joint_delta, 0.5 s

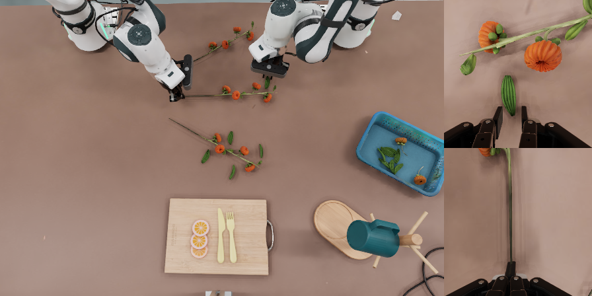R joints 28 19 22 -149 -2 177 -39, 275 -143 17, 1 20 -98, 100 -2 0, 1. L joints -17 14 -36 -157 35 166 -70, 188 194 22, -1 -1 -100, -27 -96 1, 28. Camera 862 41 1059, -34 -2 -94, 0 100 -2

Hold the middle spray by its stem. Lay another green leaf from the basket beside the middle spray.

R500500500500500500500499 L620346299467133430770501
